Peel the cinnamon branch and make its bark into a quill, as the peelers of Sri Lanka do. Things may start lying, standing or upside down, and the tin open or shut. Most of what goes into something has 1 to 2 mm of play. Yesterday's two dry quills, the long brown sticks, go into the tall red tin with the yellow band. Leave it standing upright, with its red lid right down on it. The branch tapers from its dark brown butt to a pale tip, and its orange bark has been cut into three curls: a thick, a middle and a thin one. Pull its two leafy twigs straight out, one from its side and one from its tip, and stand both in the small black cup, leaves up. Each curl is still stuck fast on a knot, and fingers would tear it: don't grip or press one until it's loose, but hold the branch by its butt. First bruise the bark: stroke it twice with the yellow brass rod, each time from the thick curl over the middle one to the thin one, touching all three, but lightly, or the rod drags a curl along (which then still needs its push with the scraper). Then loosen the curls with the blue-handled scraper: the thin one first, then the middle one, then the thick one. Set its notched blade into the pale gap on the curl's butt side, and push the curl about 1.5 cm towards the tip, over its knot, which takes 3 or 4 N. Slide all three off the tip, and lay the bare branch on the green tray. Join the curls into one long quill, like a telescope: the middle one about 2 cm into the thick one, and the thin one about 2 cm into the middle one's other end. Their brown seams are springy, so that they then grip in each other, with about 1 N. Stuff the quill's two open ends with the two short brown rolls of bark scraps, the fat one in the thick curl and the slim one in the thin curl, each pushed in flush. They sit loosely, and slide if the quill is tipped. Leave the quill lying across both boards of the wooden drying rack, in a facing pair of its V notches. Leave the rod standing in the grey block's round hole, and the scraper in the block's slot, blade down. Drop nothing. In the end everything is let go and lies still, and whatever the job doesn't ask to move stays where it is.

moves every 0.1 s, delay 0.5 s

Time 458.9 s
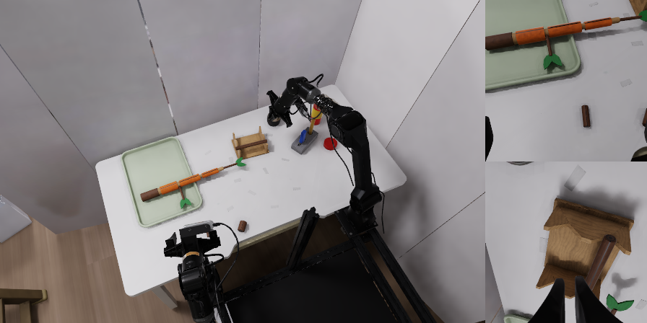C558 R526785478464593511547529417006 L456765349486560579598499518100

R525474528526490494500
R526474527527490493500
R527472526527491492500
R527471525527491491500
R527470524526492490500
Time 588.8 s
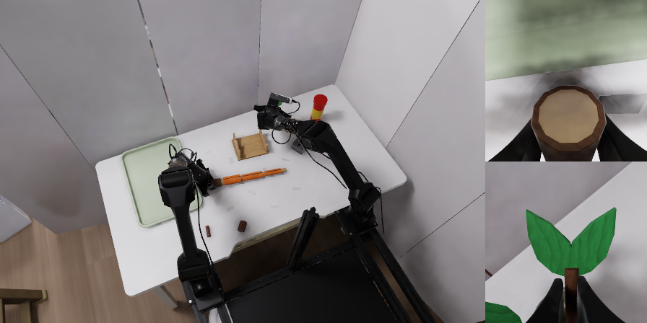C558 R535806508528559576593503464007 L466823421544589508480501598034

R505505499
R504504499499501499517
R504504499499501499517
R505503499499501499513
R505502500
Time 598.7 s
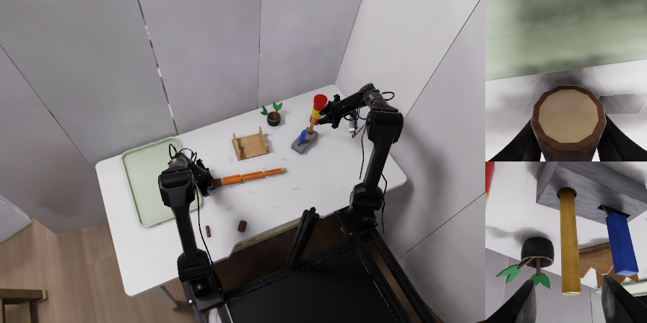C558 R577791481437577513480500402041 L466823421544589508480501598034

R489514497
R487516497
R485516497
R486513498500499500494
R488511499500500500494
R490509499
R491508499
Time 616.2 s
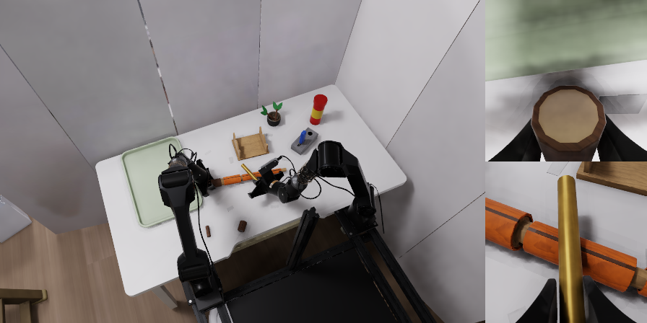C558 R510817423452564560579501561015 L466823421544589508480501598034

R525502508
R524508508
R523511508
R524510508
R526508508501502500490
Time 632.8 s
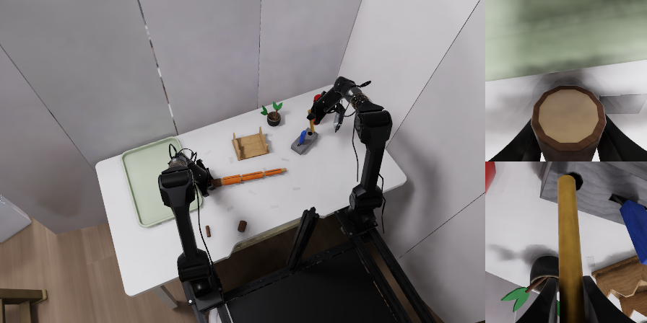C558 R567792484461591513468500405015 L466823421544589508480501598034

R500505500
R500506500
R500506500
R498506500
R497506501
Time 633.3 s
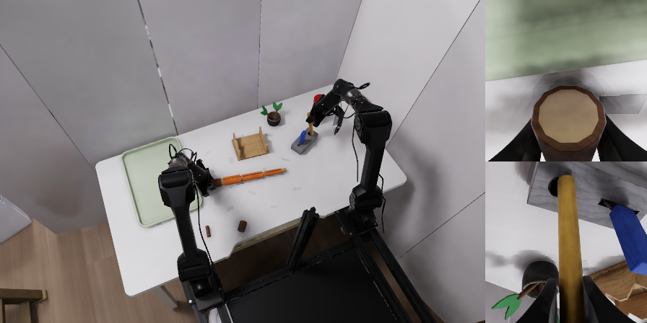C558 R566794481460591511468497405015 L466823421544589508480501598034

R496506501
R496507500
R496507500
R498508500501500501490
R500508499
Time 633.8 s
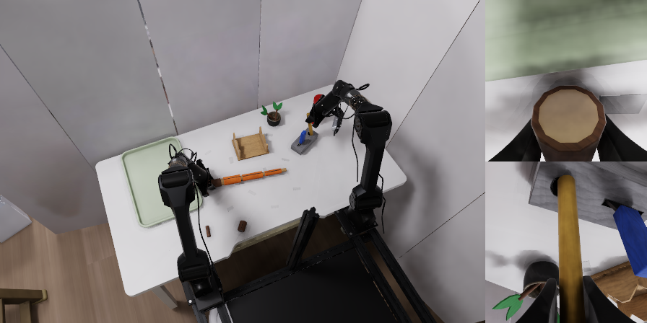C558 R566795482460591513467499405015 L466823421544589508480501598034

R502508498
R502507497500500501490
R502506497
R501505498
R501504498
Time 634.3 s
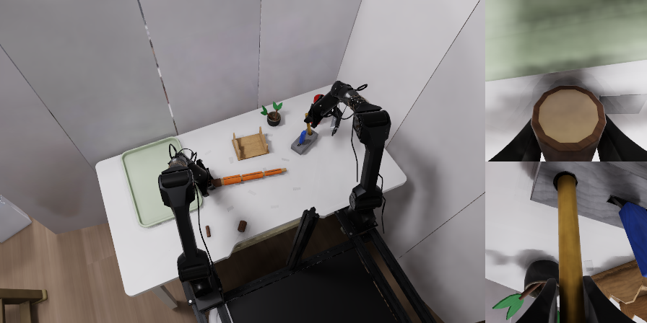C558 R565796483460591514467500405015 L466823421544589508480501598034

R501504498
R501504498
R501504498
R501504498
R501504498
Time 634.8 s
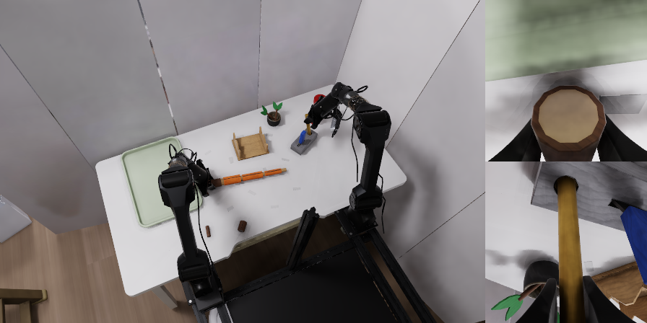C558 R565797483459590515468501405015 L466823421544589508480501598034

R501503498
R501502498
R501502498
R501502498
R501502498
R500502498
R500502498
R500502498
R500502498
R500502498
R500502498
R500502498
R501502498
R501502498
R500501498
R500501498
R500501498
R501502498499499501490
R502502498500499502490
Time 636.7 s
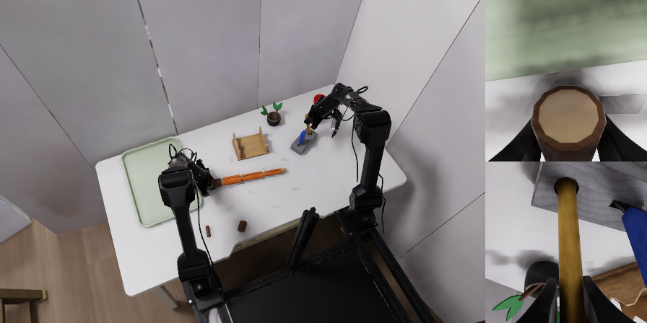C558 R565798483459590515467501406015 L466823421544589508480501598034

R504503498500499504490
R504503498501500505490
R505503498501500505490
R505504498501500505490
R505504498501500505490
R505504498502500505490
R505504498502499505490
R505505498502499506490
R505505499502499505490
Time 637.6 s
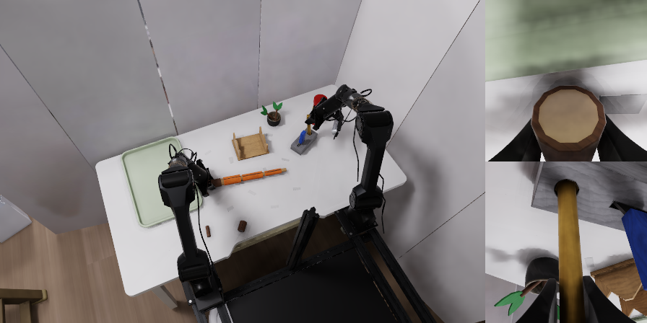C558 R566798482454587517467501406015 L466823421544589508480501598034

R504505499501499505490
R502503500501500503490
hold
hold
R500498502
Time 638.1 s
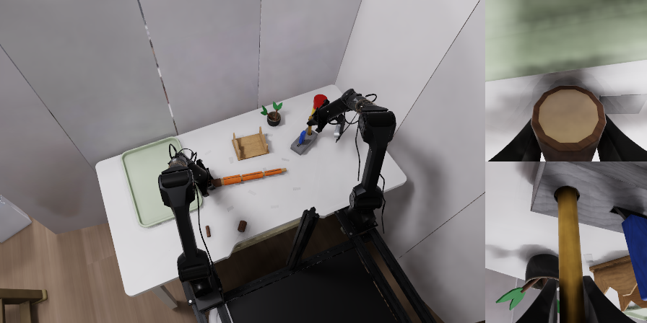C558 R568799481447582519467501406015 L466823421544589508480501598034

R500498502
R500498502
R500498502
R500498502
R500498502
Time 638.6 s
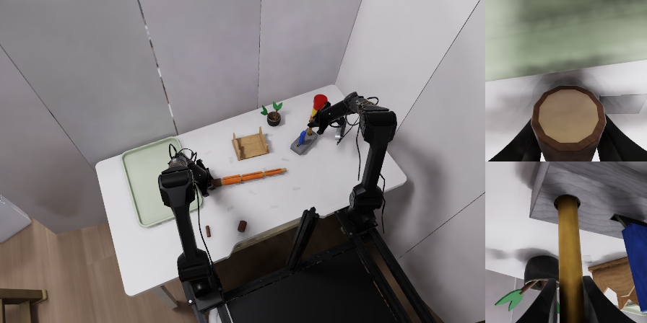C558 R568801481444581520467500406015 L466823421544589508480501598034

R500498501
R500498501
R500497501
R500498501
R500498501
R500498501
R500498501
R500498501
R500498501
R500498501
R500498501
R500498501
R500498501
R500498501
R500498501
R500498501
R500499501500499500524
R500499501500500500524
R500500501501500500517
R502502501
R502502501
R502503500
R502503500
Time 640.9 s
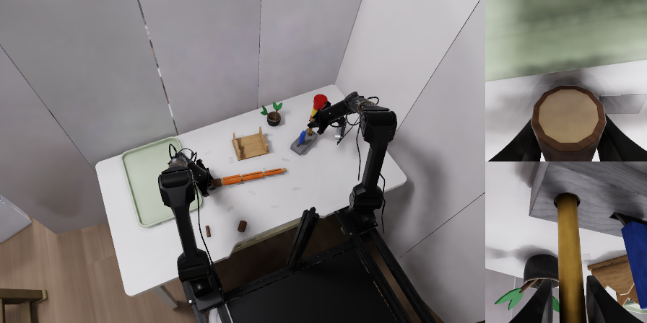C558 R568801481444580519467500406020 L466823421544589508480501598034

R505499500
R507496499
R512486496
R516478494
R512472490500504499506
R506469487500508499506
R494477482500513500508
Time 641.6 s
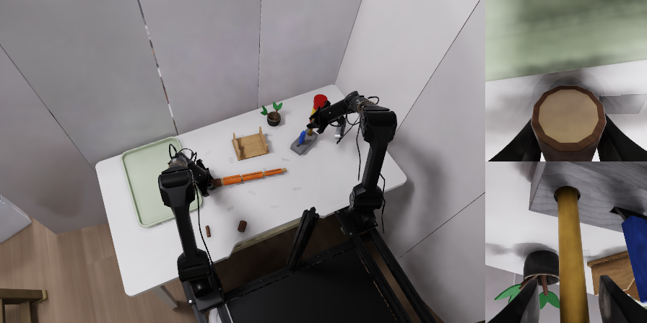C558 R568799481443580519467499405037 L466823421544589508480501598034

R486487476499517501505
R483504474499519500500
R485513477499520500500
R491516484500516500500
R497517488500513499500
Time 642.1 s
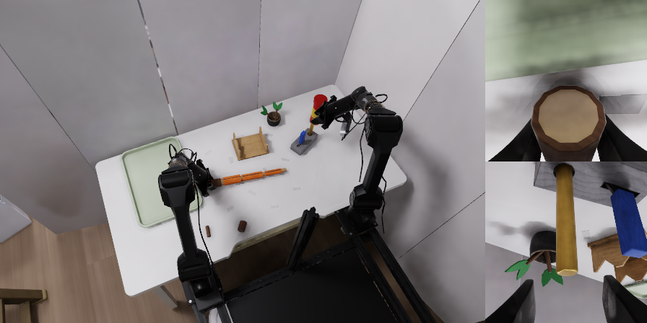C558 R571787478442578524463501407043 L466823421544589508480501598034

R499516491501510499500
R501516492500509499500
R501514492500508498500
R502512493501506498500
R502510495501504498500
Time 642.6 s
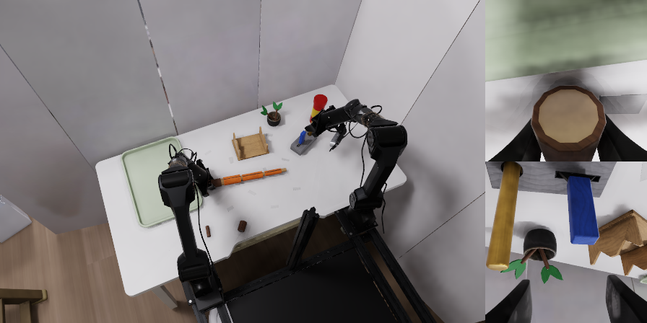C558 R564788469447578534444499417047 L466823421544589508480501598034

R503510496501503498500
R503511496501503497500
R504512494500503497500
R504511495500503497500
R504508496500502497500
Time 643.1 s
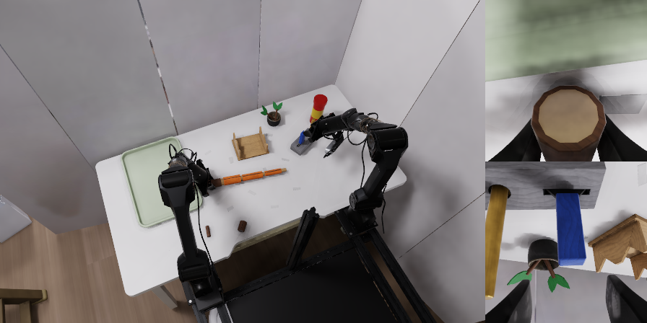C558 R564791466450578538436497423047 L466823421544589508480501598034

R503506498501501497500
R503506498501501497500
R503506498501501497500
R504505498
R504505498
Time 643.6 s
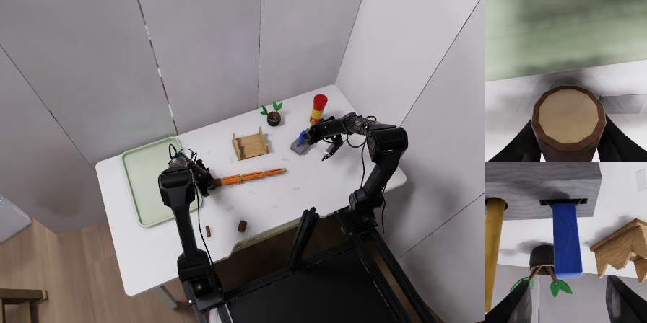C558 R564794464452578540433497425047 L466823421544589508480501598034

R504505498
R504505498
R504505498
R504505497
R504505498
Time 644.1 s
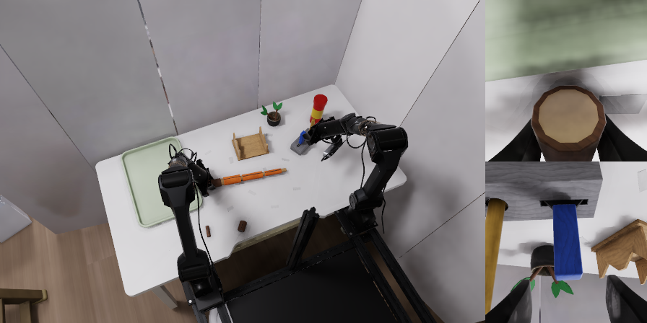C558 R564794464452578541433498426047 L466823421544589508480501598034

R504506498
R504506498
R504506498
R504506498
R504506498
R504506498
R503505498
R501503498
R501502499
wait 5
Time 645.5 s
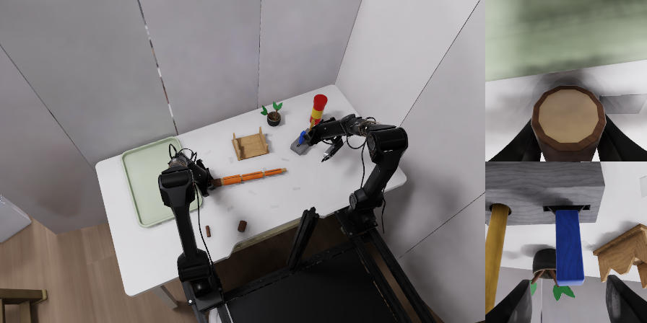C558 R564795464454578541433499426047 L466823421544589508480501598034

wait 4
R499502500
R498503501
R495508504
R492513506
R490516508499501501496
R490515509
R491512509
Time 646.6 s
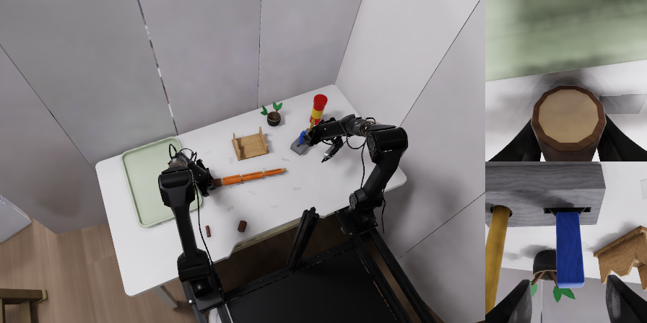C558 R565795464454579542433500426047 L466823421544589508480501598034

R494507508
R495505508
R495505508
R494506508
R494506508
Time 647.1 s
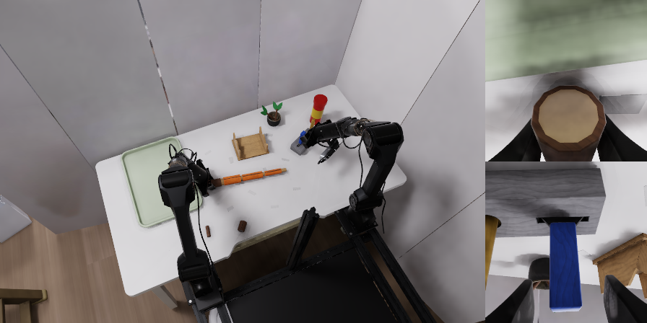C558 R562801465454579541433499426044 L466823421544589508480501598034

R495504507
R496503507
R496503507
R497502506
R498501505
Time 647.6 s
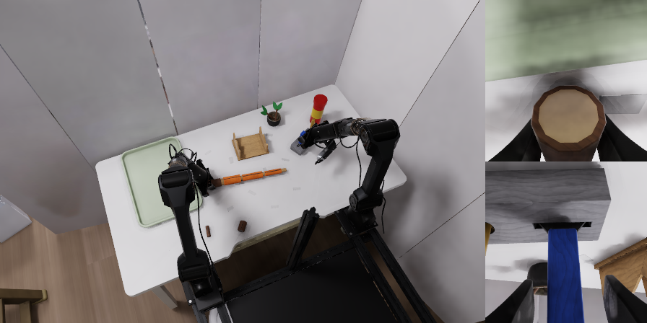C558 R560804466454579541433499426044 L466823421544589508480501598034

R498500504
R498500504
R498500504
R499500504
R499499504
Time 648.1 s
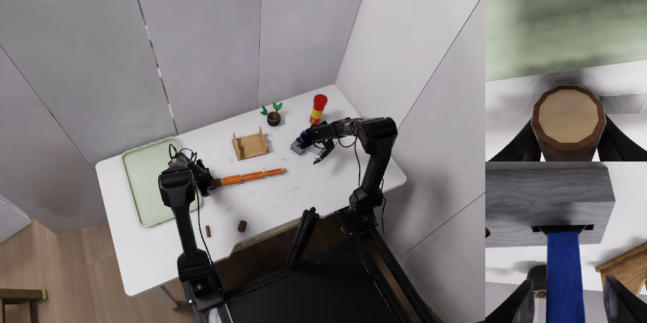C558 R559805467454579541433499426044 L466823421544589508480501598034

R499499504
R499499504
R499499504
R499499504
R499500503
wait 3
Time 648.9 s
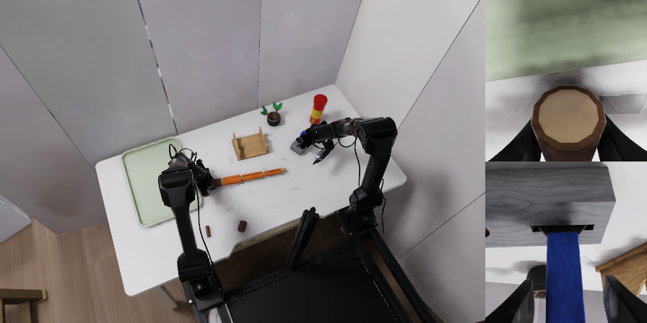C558 R559805468454579541433500426044 L466823421544589508480501598034

hold
R500500500500501500468
R500500500500501500468
R500500500500501500481
R500500500500501500491
R499500499500500500491
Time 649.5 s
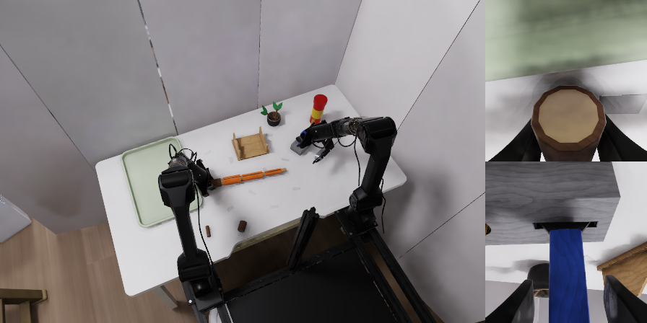C558 R558805468454579541433500426044 L466823421544589508480501598034

R499500499500500500491
R499499500
R500498500
R499496500
R499493501
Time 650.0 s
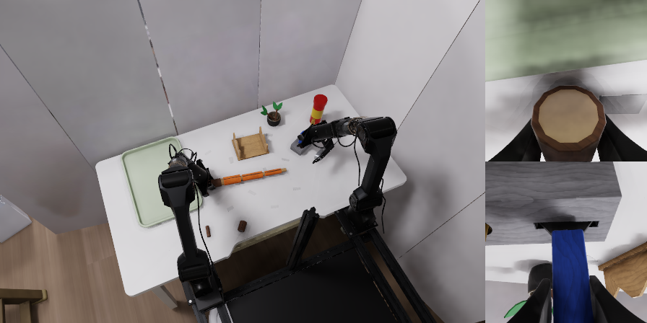C558 R558805469455579542432500427022 L466823421544589508480501598034

R499490501
R499487502
R499484501
R499483501
R499482500
R498481500
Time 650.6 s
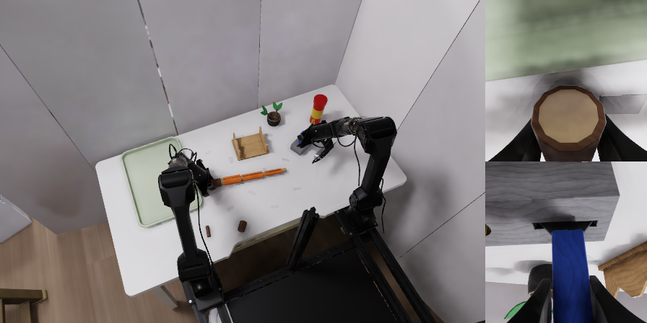C558 R558805469455579541432499427022 L466823421544589508480501598034

R498479500
R498478500
R493479497501496500490
R488481493500494500490
R478486486500488500490
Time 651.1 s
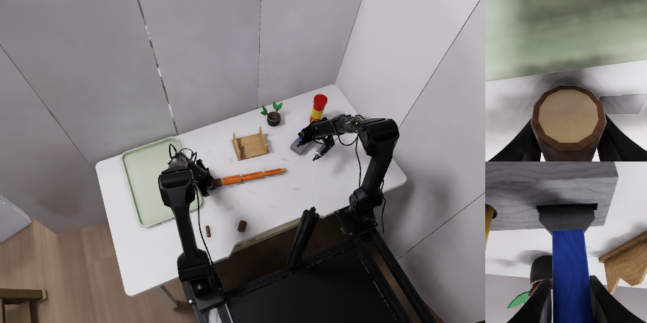C558 R559801469455579541431499427022 L466823421544589508480501598034

R470490482500484500490
R464494477500480500490
R462497475500477499490
R473499481500482499490
R474501479500482499490
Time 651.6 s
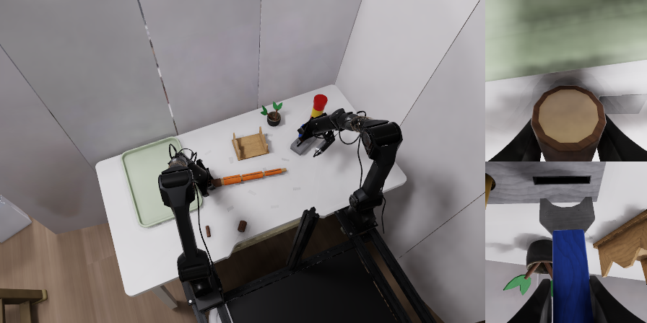C558 R556794469454579540434500425022 L466823421544589508480501598034

R471501476500480499490
R477501480501484499490
R476501476500482500490
R474501473500480500490
R480501479500484500490
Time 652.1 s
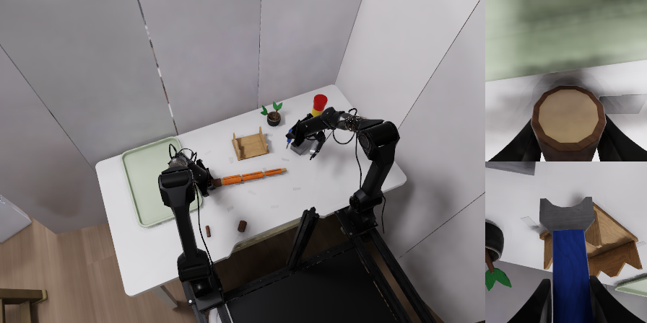C558 R544793462446579528453499412022 L466823421544589508480501598034

R477500475501483500490
R475501471501481500490
R481500477501484500490
R481500474500483500490
R482500474500483500490
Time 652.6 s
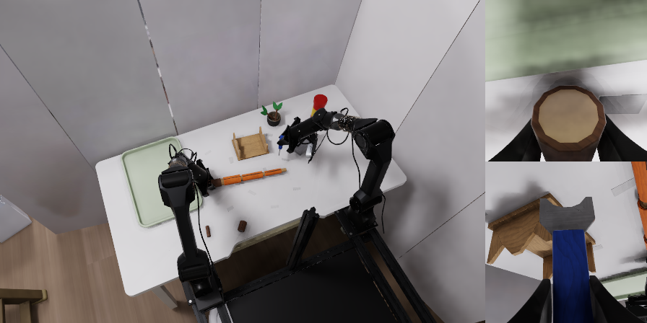C558 R533793453441579514476499403022 L466823421544589508480501598034

R484500476501484500490
R486503477501485500490
R489504480501487500490
R490505483500489500490
R492503486500491501490
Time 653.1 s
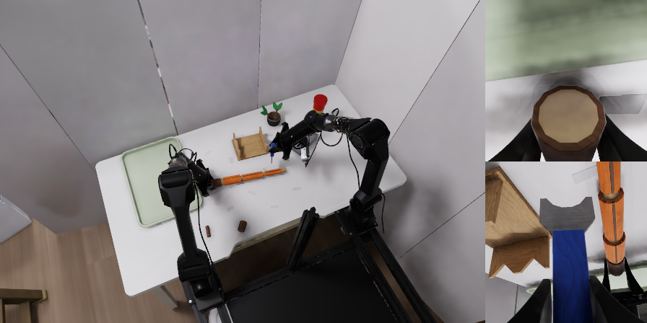C558 R524794444439579502496499400022 L466823421544589508480501598034

R494504490500494501490
R496505492500495501490
R496506493499496501490
R497507494499497500490
R498507495
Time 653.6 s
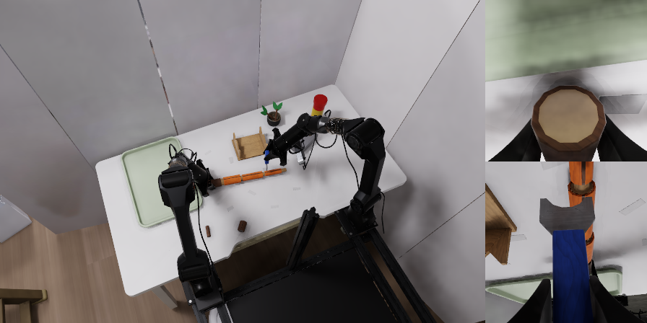C558 R519795436439579492513500401022 L466823421544589508480501598034

R498506496
R499504497
R499502498
R500501498
R500501498
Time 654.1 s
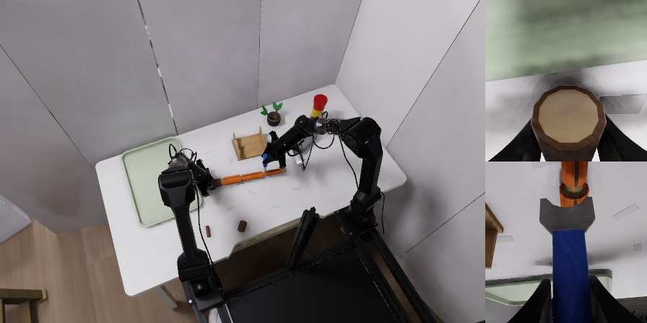C558 R517798434440579488519499402022 L466823421544589508480501598034

R500501498
R500501498
R500501498
R501501498
R501501498
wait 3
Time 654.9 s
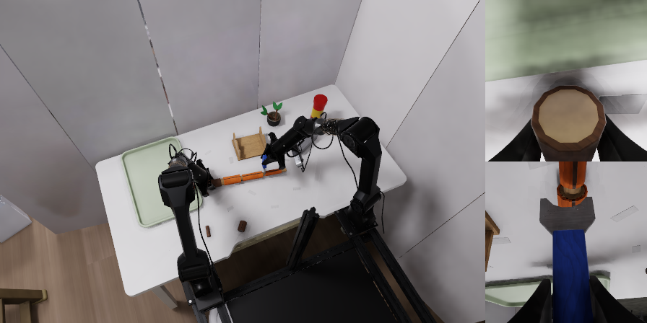C558 R517799434440579487519499402022 L466823421544589508480501598034

R501503498500500501490
R501505497
R500507497500500502490
R500508499
R500506499
R500507500
R500507501
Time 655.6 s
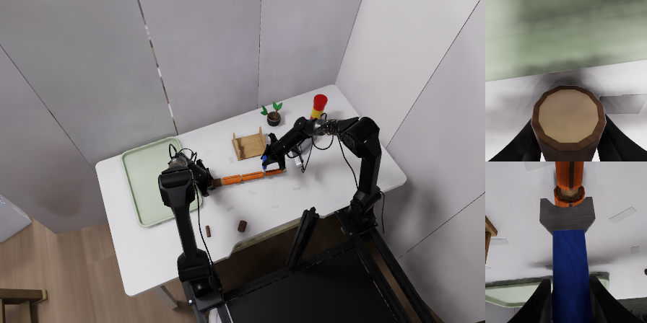C558 R517800433439578487520499402022 L466823421544589508480501598034

R500508501
R501508500
R501506500
R501503500
R501503500
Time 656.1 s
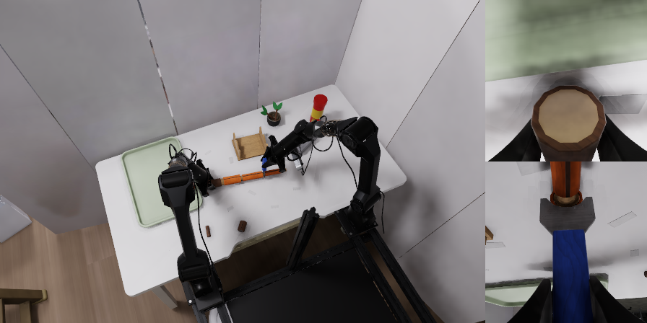C558 R517802432438577487520500402022 L466823421544589508480501598034

R501503500
R502503500
R502503500
R502503500
R502503500
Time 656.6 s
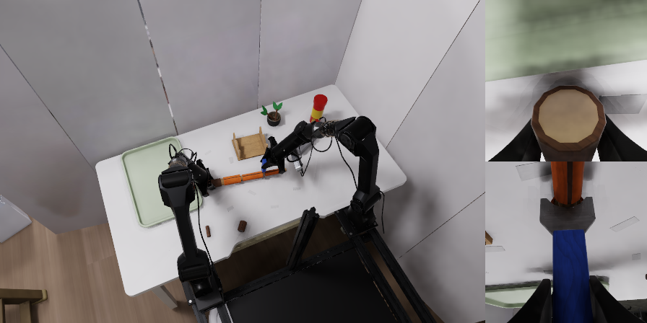C558 R516804432438577487520500402022 L466823421544589508480501598034

R500500500
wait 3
R501500501
R503500501
R505500501
R507500501
R509500501
R512500501
R513500502
R513501502
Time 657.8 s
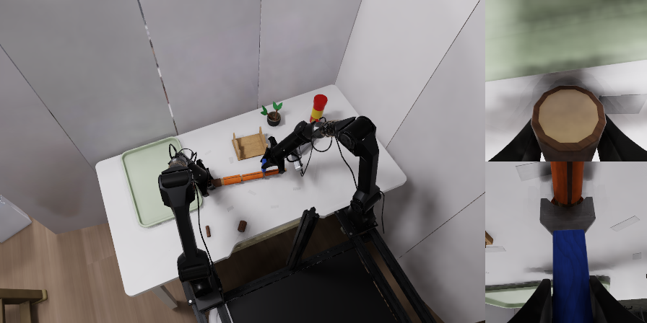C558 R516804432438577488519500402022 L466823421544589508480501598034

R513501502
R514501502
R513500502
R511501502
R509501501
R507500501
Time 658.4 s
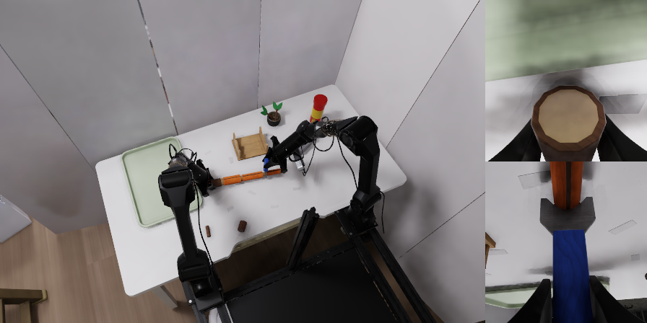C558 R518804433437577487519499402022 L466823421544589508480501598034

R506500500
R506500500
R505500500
R505500500
R505500500
